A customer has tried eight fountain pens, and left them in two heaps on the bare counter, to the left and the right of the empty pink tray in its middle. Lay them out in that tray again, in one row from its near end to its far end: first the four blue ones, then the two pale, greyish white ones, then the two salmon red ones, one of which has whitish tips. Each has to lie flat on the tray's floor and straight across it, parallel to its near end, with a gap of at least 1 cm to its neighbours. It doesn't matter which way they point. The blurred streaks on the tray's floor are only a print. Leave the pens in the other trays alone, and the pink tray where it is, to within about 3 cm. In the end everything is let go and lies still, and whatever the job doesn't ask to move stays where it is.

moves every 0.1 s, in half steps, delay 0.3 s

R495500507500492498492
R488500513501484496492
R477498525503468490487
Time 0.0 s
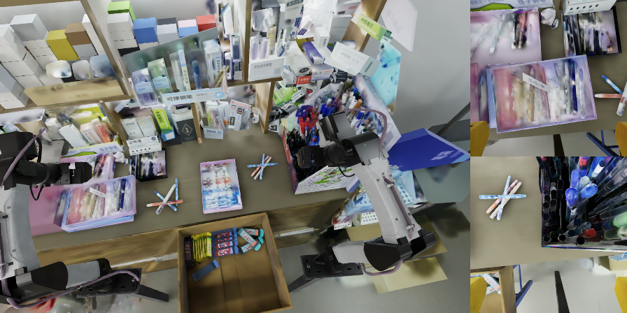C556 R567672363496588547600500508094 L370670348496587549600500508094

R467494536508458489491
R457490549512442485488
R447484553514432484491
R438486560517420480487
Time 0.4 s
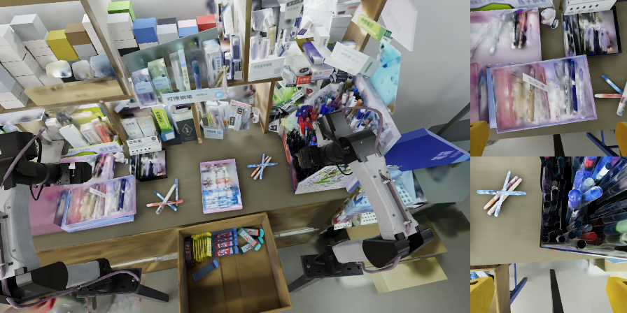C556 R566674365497589545599496516080 L370670348496587549600500508094

R431490566517412478491
R429498567517408476488
R424502569519406476491
R422514568519404476488
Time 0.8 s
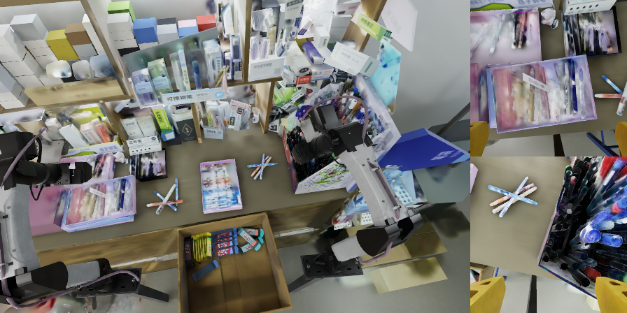C556 R559676374490588546588487545063 L370670348496587549600500508094

R420522570519402476491
R418548572515404476487
R416566574513404476491
R425592565503414478488
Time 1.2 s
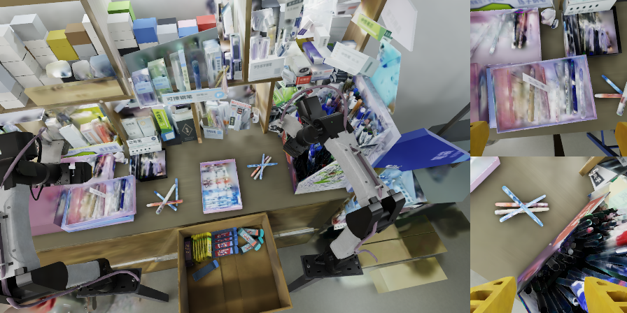C556 R548681386481588543558474577047 L370670348496587549600500508094

R432606556498424482491
R448604542493442489488
R458598531491458493491
R467574522490472497500
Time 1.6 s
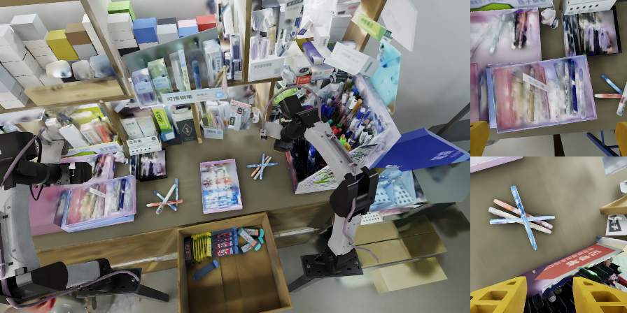C556 R538697397477592533517471594031 L370670348496587549600500508094

R474558517492480499500
R478534513496486501500
R480518512499490504500
R480500512503494504500
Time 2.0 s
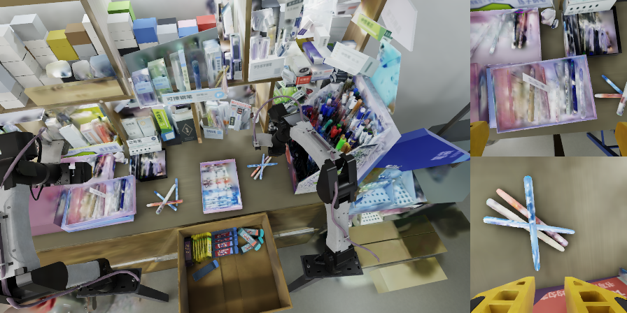C556 R534717401479596518496481598021 L370670348496587549600500508094

R480492512503494506500
R483490510503496506500
R482490512505496507500
R483490510503496504500
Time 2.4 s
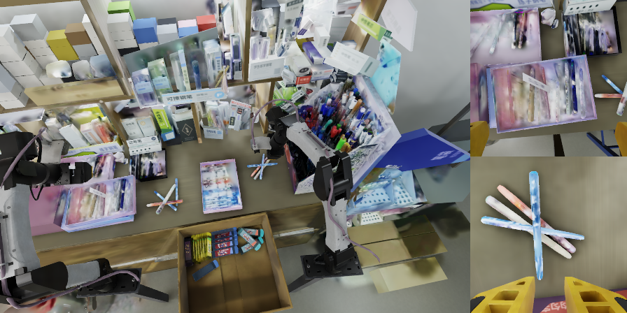C556 R534722401480597514493484598021 L370670348496587549600500508094

R485490508503496504500
R487492506503496504500
R492496503
R494496503
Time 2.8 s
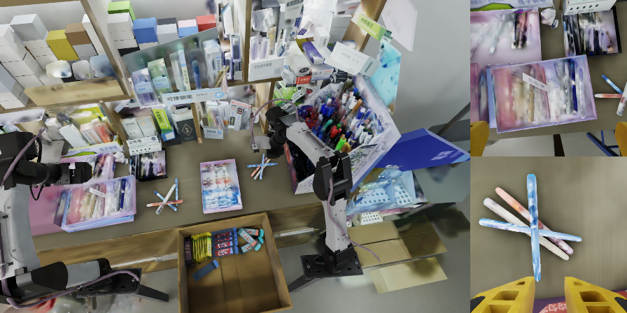C556 R533722402479597515493483598021 L370670348496587549600500508094

R496498503
hold
hold
hold
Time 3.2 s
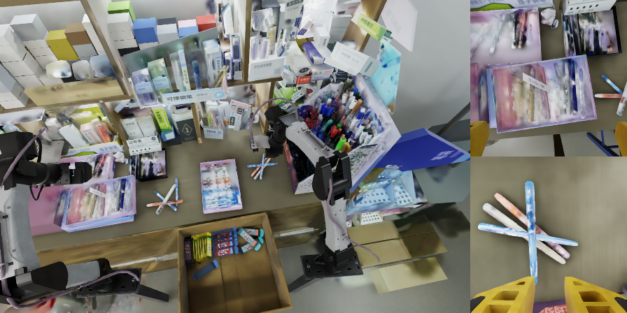C556 R532721402477596516492482598021 L370670348496587549600500508094

hold
R502516500496500497500
R502532498492500497500
R503556494487500494500
R505572493483500492500
R505580491481500491500
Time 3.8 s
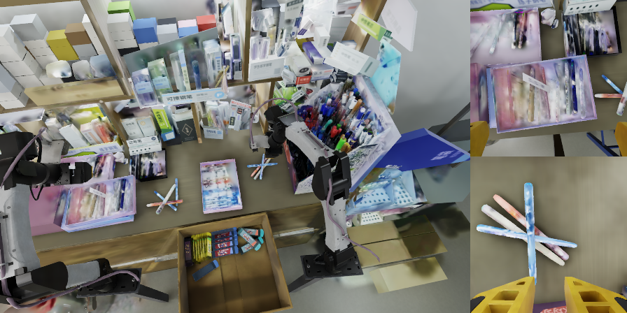C556 R531722402477596515492482598021 L370670348496587549600500508094

R506580489481500491500
R506562489485500494500
R505544491489500494500
R505524495494500497500
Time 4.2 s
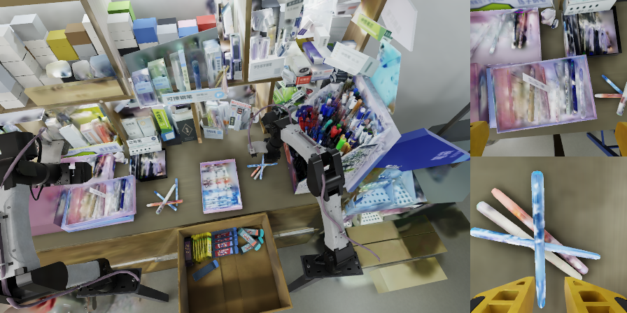C556 R532734401481598506491492599021 L370670348496587549600500508094

R504514497
R503508496
R505506495
R505506493
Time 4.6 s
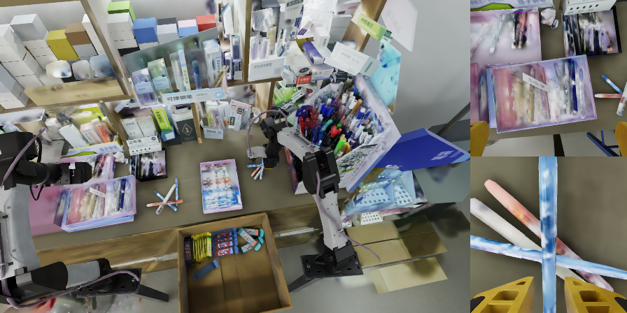C556 R532742400484599500491498600021 L370670348496587549600500508094

R505506493
R505506493
R505506493
R505506493
R505506493
R505506493
R505506493
R503504494
hold
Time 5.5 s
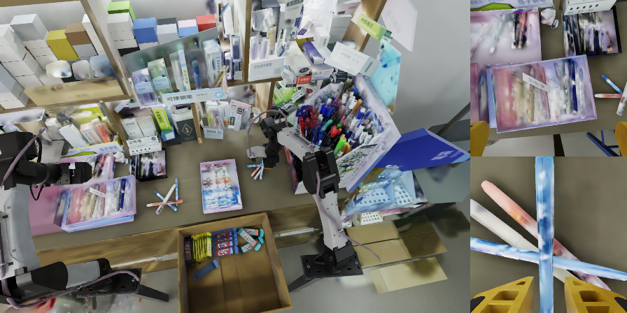C556 R532742400484599500491498600020 L370670348496587549600500508094

hold
hold
R500496502
R500496502
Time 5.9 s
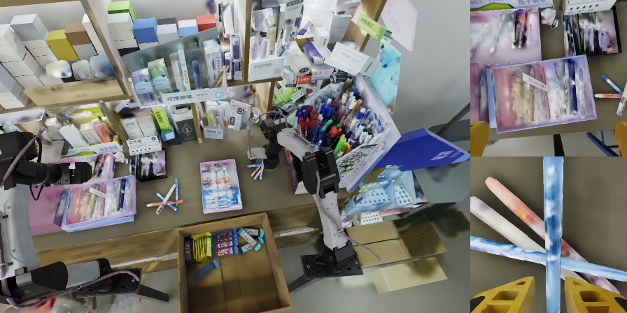C556 R533743399484599499491499600020 L370670348496587549600500508094

R500496502
hold
hold
R500496502
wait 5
R500496502500500500486
R500496502500500500486
hold
hold
hold
R499496504
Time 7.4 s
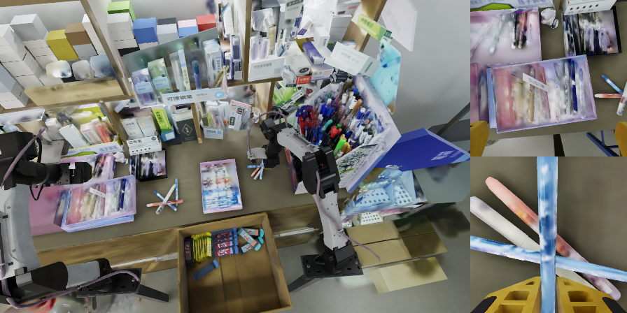C556 R533743399484599499491500600009 L370670348496587549600500508094

R497488506 L513500510506504501491
R497478508504500503500 L526500518512508502491
R495464509509500505500 L551500529520514503486
R495450509513500506500 L569494531526516503490
R484428502515500508500 L590498534530518500487
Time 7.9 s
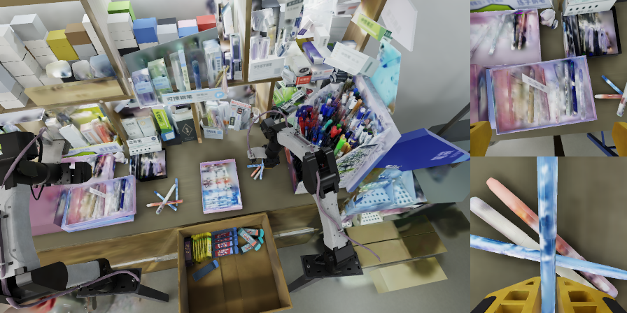C556 R532742400484599499491499600009 L371671349496586550600500507088

R472408496517500512500 L602506538531518496491
R441412472508498515500 L615522533528518490487
R412428448498496516500 L621534530524518487490
R389448427488496517500 L622550520514518486486
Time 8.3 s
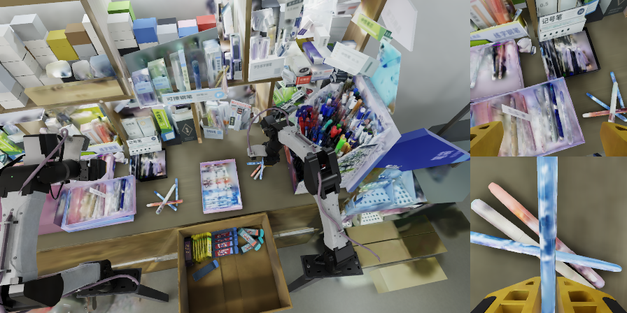C556 R532737401482598503490495599009 L384671357504577563600502492070

R378458413482498516500 L619562516508516487491
R381470406476500515500 L608580510497512490487
R386486400470502510500 L597598511489510492490
R397510394463504505500 L577622510480506501486
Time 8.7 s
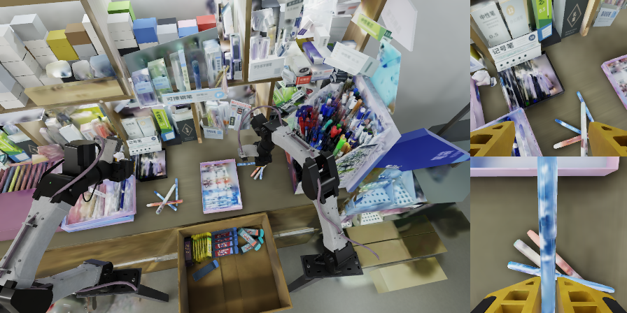C556 R518728392477597500485497599009 L407678364519567571597499475052

R402530388460504499500 L565634509473504505491
R419544393460504495500 L544628504473500508487
R430546400463504491500 L528616504472498510491
R448544419467506490500 L514594502476496511495
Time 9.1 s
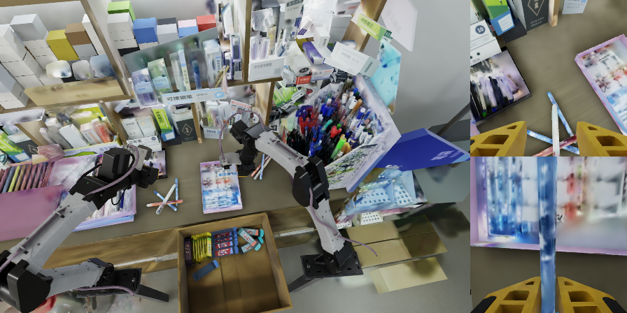C556 R500724375473595486481509598009 L424695366528571565594495465034

R459546432471508490500 L508578503481496510500
R474546450477508489500 L504552503487496506500
R485544462481506489500 L502536502491496505500
R491536477485506492500 L500518502
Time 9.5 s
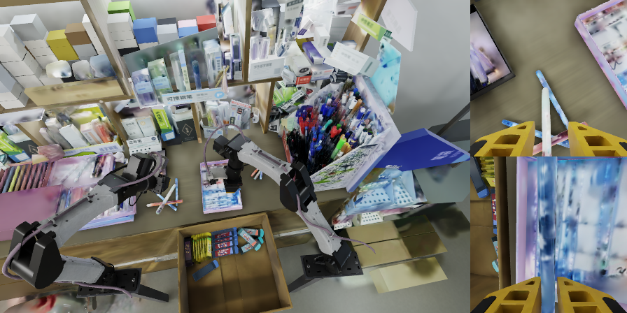C556 R489730359478593470480526594009 L429715366523582552593496465023

R494530485489504494500 L502508502
R495522491493504495500 L502504502
R497516492494504497500
R497514492494504497500
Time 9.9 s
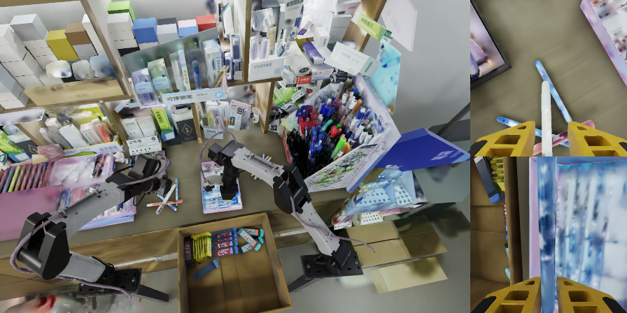C556 R487735354482591463483534592009 L429720366521585548594496465023

R497514492494502497500
R499514492494502497500
R497514492494502497500
R497512494
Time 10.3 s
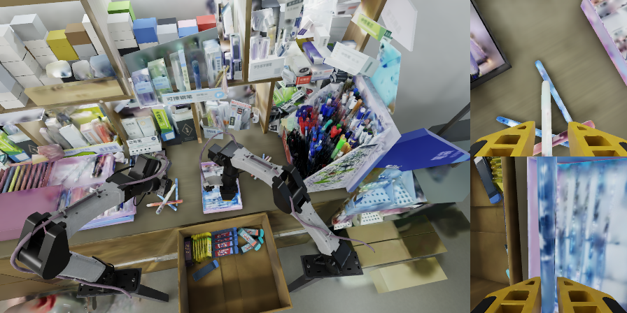C556 R487736354482591462484535592009 L429721366521585548594496466023

R497510494
R498504498
hold
hold
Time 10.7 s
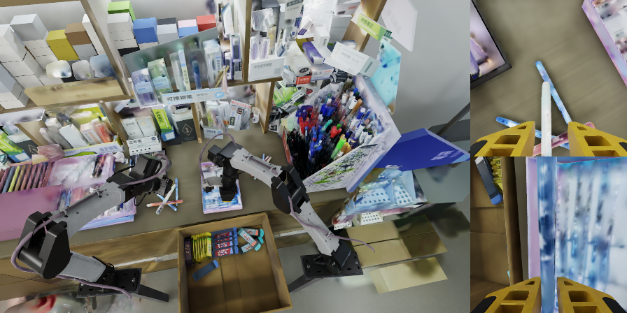C556 R487737353483590461485537592009 L429721366520585548594497467023

hold
hold
hold
R502504500 L500516498496500501500
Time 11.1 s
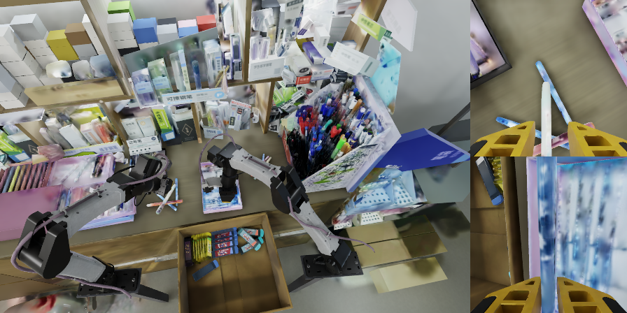C556 R487737353483590460485537592009 L429721366520585548594497467023

R502508500 L498532498491500505500
R504518499497500496500 L497558494485500508500
R507526495495500493500 L495574491480500512500
R507534495495500493500 L494580487476500511500
R507532495495500493500 L492580485476500511500
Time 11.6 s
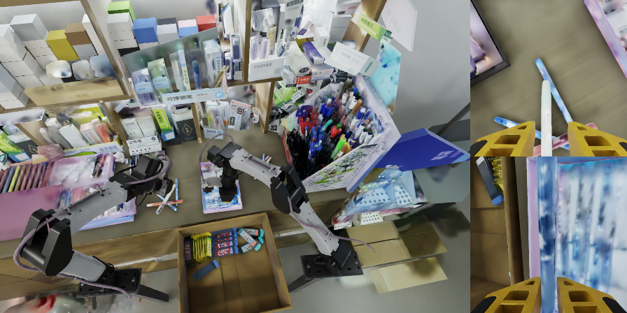C556 R487738353483590460485537592009 L429724366519587545594497467023

R506524497497500496500 L492562487483500510500
R506522497 L494548487485500506500
R504514499 L495530491491500505500
R506510497 L497520494494500503500
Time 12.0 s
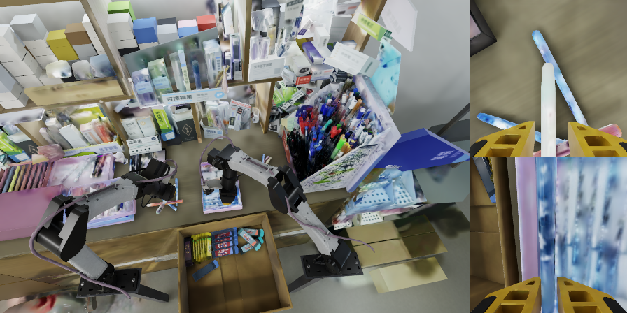C556 R487742353486590458486540590009 L428738364513593534594499467023

R507510495 L498508498
R507510495 L498504498
R507510495
R507510495
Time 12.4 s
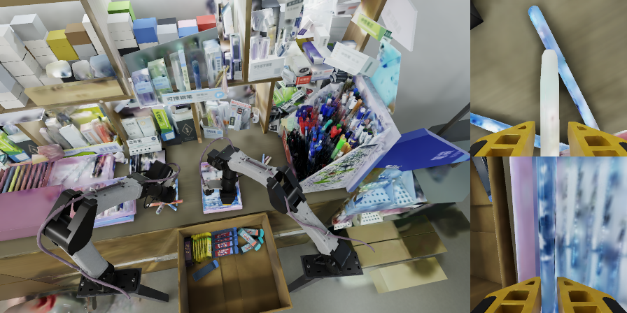C556 R487743352486589458487541590009 L428743363510595529594500467023

R506506497
R504502499
hold
hold
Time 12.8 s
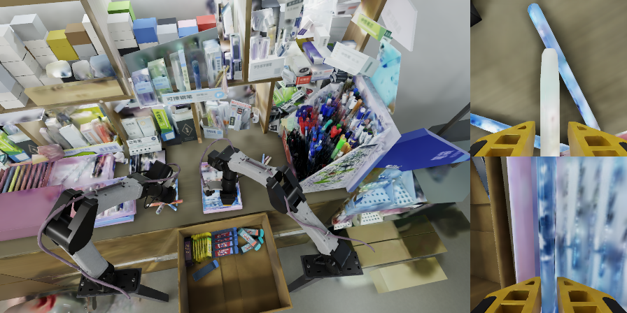C556 R488744352487589457487542590009 L428743362510595528594500467023

R500496502
R500496502
R500496502
R500496502
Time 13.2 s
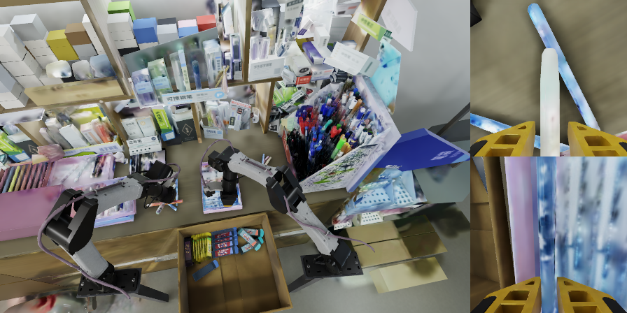C556 R488745352487589456487542590009 L427744362510595528594500467023

R500494502
R500496502
R500494502
R500496502
R498496502
R498496500
R498496502
R500496502
R498496502
R498496502
R498496502
R498496502
R498496502
R500496502500500500508 L500498502500500500484
R500496502500500500508 L500500502500500500484
R497496504502500500506 L502498502500500498494
L502498502502500498495
L504498503502500498495
hold
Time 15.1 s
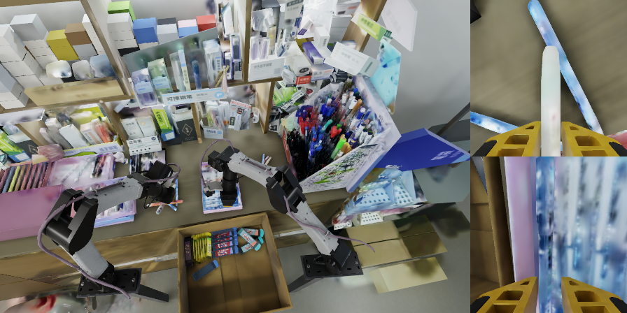C556 R488745352487589457487542590016 L427744362509596528594500467013

R500490502502500500500
R497482504504500503500
R493462505507500507500 L502490502502500498490
R491442509511500511500 L501480504504500497490
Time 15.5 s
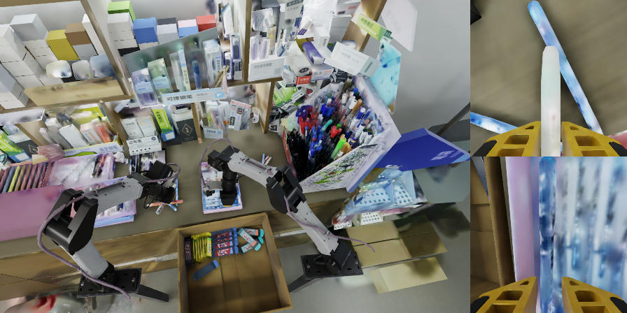C556 R488744352487589457487541590016 L427744362510596528594500467013

R495418522516510514500 L505462509511500495490
R500406532520520515500 L507444511515500492490
R514422546519540507500 L517420522522504489490
R534450561513558496500 L527406528524510487490
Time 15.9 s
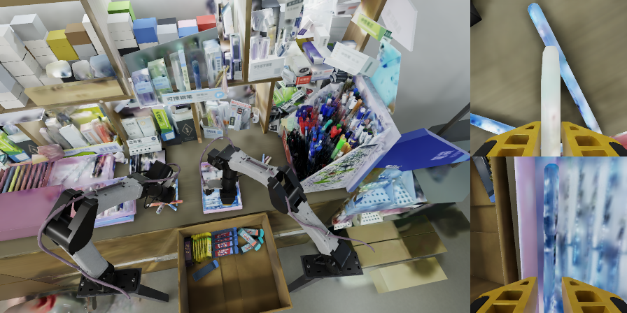C556 R487740353484590459486539591016 L428743362510595528594500467013

R555480574508578489500 L555410546522526489490
R564496579504588486500 L581414561519542490490
R571496574502594488500 L612430569515560492490
R571492570499596490500 L627462565509572495490
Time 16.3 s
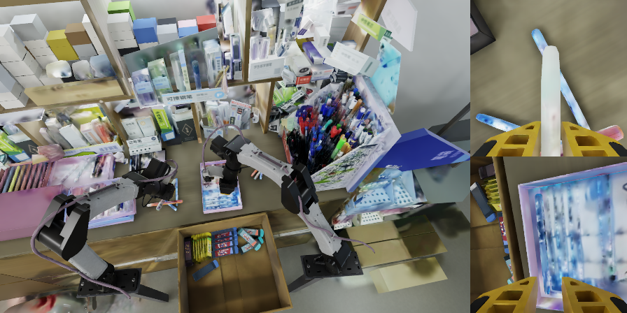C556 R487726360471592475501527596016 L429736365514593535594499466013

R574494566499596494500 L636484556506580497490
R576500565499596496500 L642488553508584497490
R583504559496598499500 L645488545513586494490
R585508556494598501500 L646492539517588492490
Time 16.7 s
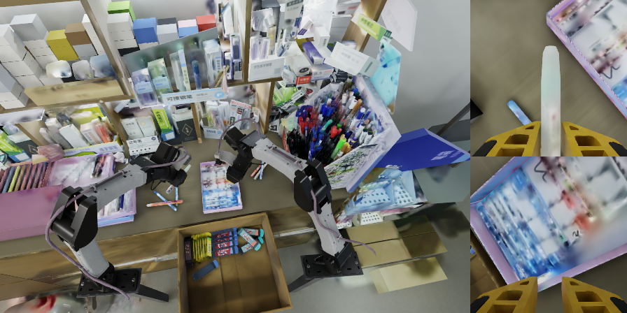C556 R495724373465593493545523587016 L445726378526589536582499443013

R588508552493598505500 L632500525515584490490
R588510550495598507500 L619508516515578490490
R585514542493590507500 L598516505513566492490
R582516533493584507500 L583520499511558491490
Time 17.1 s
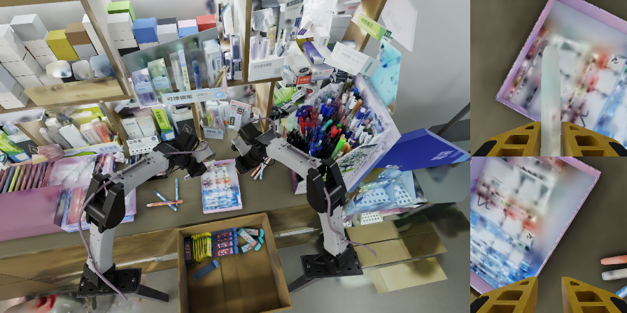C556 R506723384463592512579524557016 L467727387541587527553501416013

R573520526493572507500 L559522494505544493490
R564520519495562505500 L543522492503534494490
R553520513496550503500 L527516492501522496490
R547522510496540501500 L521508493501516496490
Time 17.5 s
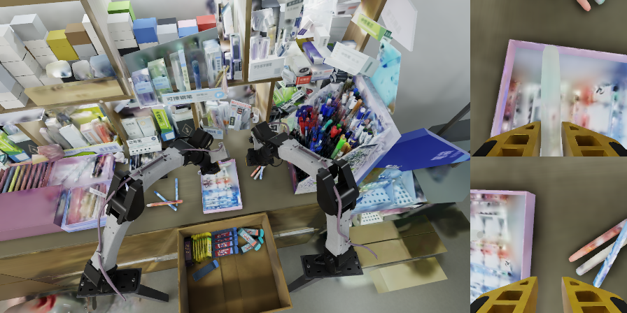C556 R516723391466590526593530518016 L481732389549585517526504404013

R537522507496530499500 L517500492501512496490
R534522502498522498500 L515494494501510496490
R526518499498514498500 L515494494501508496490
R522514499499510496500 L515494494501508496490
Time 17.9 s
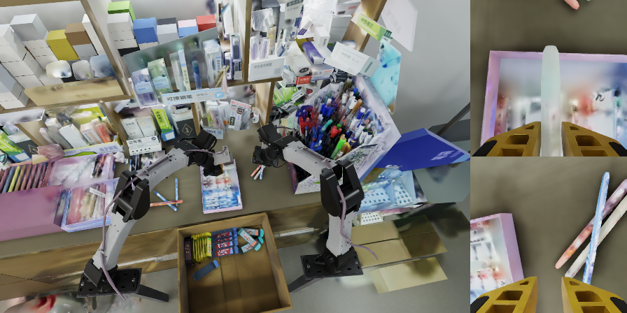C556 R522725394469590532594534496016 L484736389551585513518505402013

R520508501501506496500 L513496494501508496490
R518508500501506496500 L513494494501508496490
R520510499501504496500 L513496494499506496490
R520508501501504496500 L509498495
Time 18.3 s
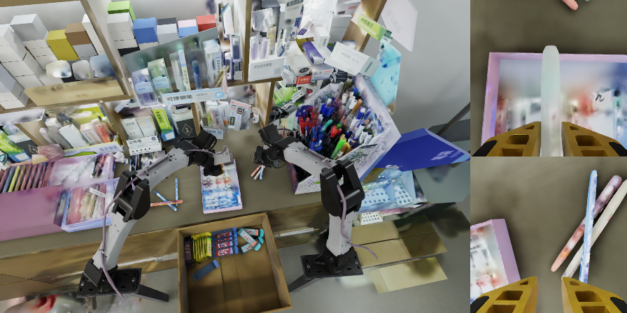C556 R523726394470590532593535490016 L484735389551585513516505401013

R516506500 L504500497
R510504499
R504502499
hold
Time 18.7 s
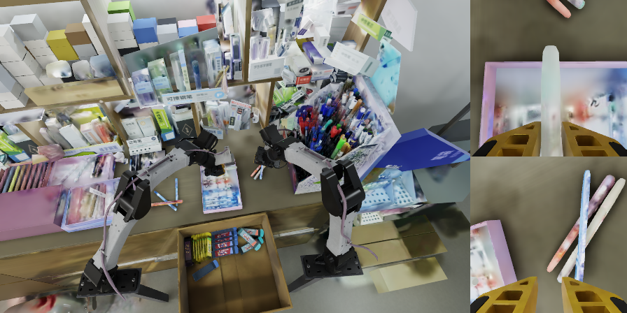C556 R525727394471590533593534489016 L486735388553584511514504401013

hold
hold
R500512498498500498500 L500504502
R500526498494500497500 L500508502
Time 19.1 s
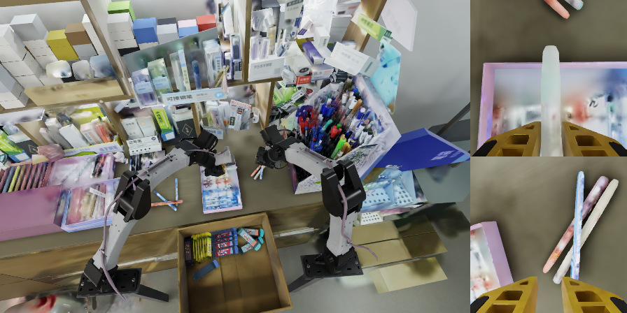C556 R526727394472590533594533488016 L486735388553584511513504401013

R503548494489500494500 L498520500498500502490
R503568492485500492500 L498532498496500503490
R504588488481500489500 L498532498496500503490
R506602485478500487500 L498526498
R506592485479500489500 L496512499498500502490
R506578487481500489500 L494504499499500504490
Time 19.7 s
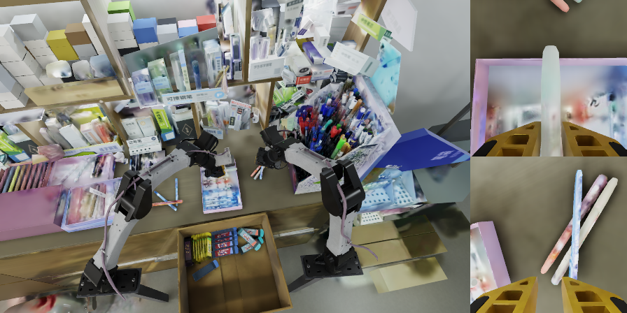C556 R526730394473591532594532488016 L486738388552585509513502401013

R504560488485500492500 L490504499499500506490
R503552490489500494500 L486504500501498508490
R503542492491500495500 L488502502503498506490
R503538492491500495500 L491502505503498506490
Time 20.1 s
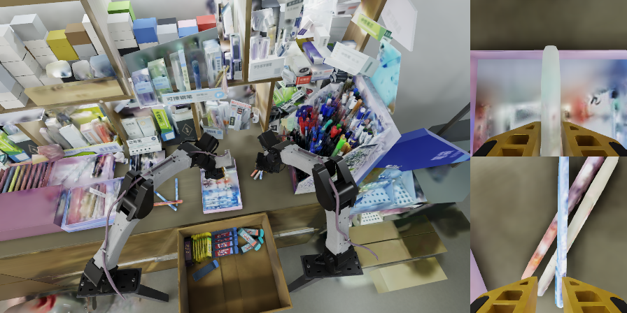C556 R527739392477594525595527485016 L485741387551586507513500401013

R503538492491500495500 L492508503
R501538492491500495500 L494512503
R501538492491500495500 L497516504502498502490
R501538492491500495500 L497522504
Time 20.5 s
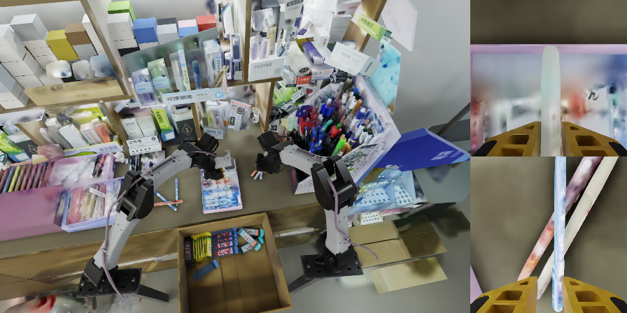C556 R527740392478594525595526485016 L484741386549587506513500401013

R501528494492500497500 L496524501
R498512498 L494522499
L492518497
L494514499
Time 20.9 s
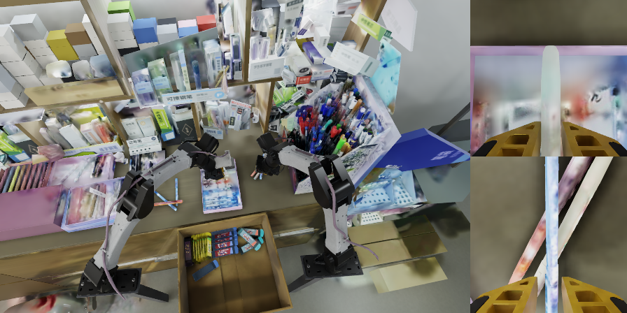C556 R527744392479595522596524484016 L485742387549587507513500401013

L492514497
R496496501 L492514497
R496496501 L490514497
R496496503 L492514497
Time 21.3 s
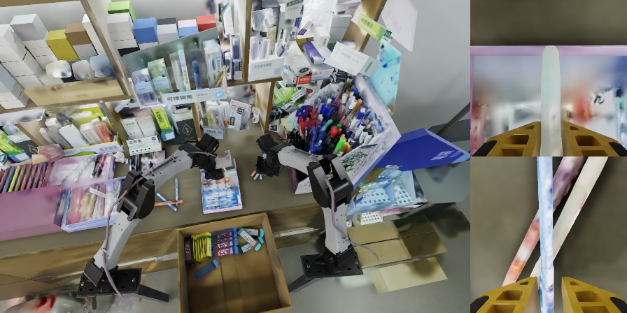C556 R528745391480596521596523484016 L485742387550587507513501401013

R496496503 L492510497
R496494503 L496504499
R498496502
hold
hold
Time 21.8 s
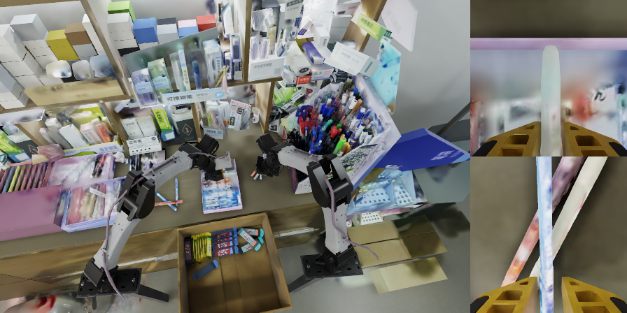C556 R527745391480596521596523484016 L484744387548587507513500401013

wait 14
L500492502
L500488502
L502488502
L502488502
R500500500500500500489 L502488502500500498514
R500500500500500500489 L502488502
L502488502
L502488502500500498491
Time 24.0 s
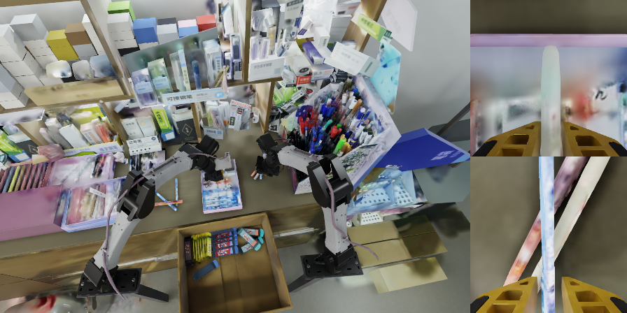C556 R527745391480596521596524484013 L484745387548588507514500401014

L503486504500500498491
L503486504502500498495
L507484507
L507486507
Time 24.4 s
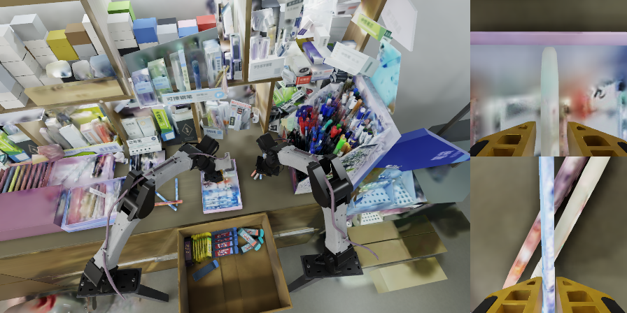C556 R527745391480596521596524484008 L484745386547588506514500401020

L505486507
R498488502502500500500 L505482507504500497500
R497478504506500503500 L505472507505500495500
R495456507509500505500 L507454509509500493500
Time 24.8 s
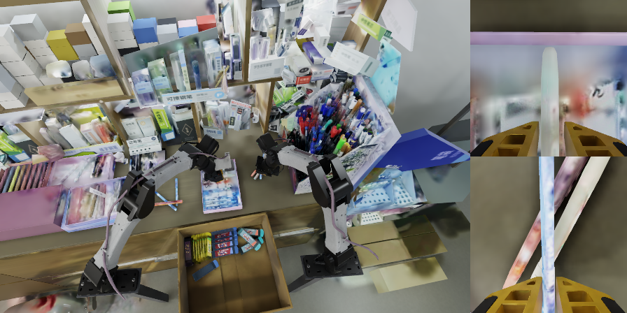C556 R527745391480596521596524484008 L484744386547588506514500401017

R492436511515498508500 L509434509511502491500
R483410510521490509500 L499412510515502490500
R475394505525480509500 L487400508517502490500
R461408493526460501500 L446414499515502494500
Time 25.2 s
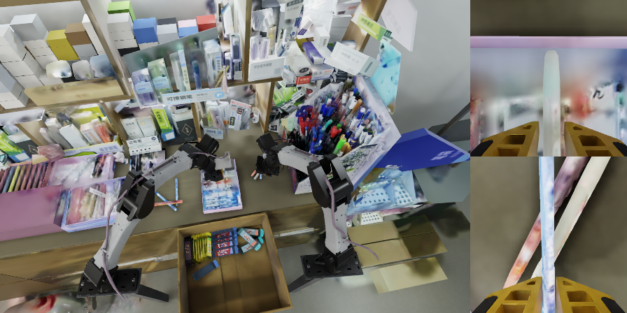C556 R527744392480595522596524484008 L484743387548587507514501401017

R446422481527442495500 L405442489512502502500
R431442469526424487500 L366476478507502509500
R428450462526414483500 L349494470507504511500
R428454462526408483500 L349502452506506513500
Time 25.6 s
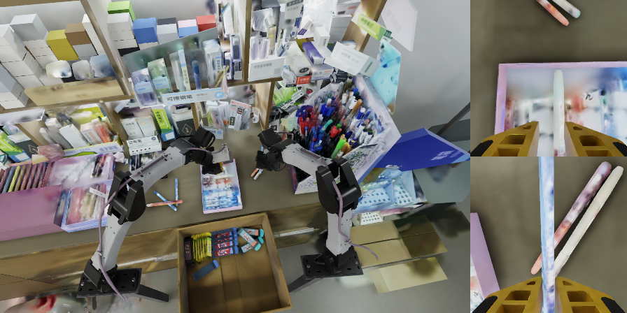C556 R524733392475592529596528495008 L482726387553583515514509401017

R429460460526406483500 L357504441507508511500
R431470457526404485500 L364508428509510511500
R432482453524404483500 L368514418509510509500
R434492447520404483500 L384522416507510509500
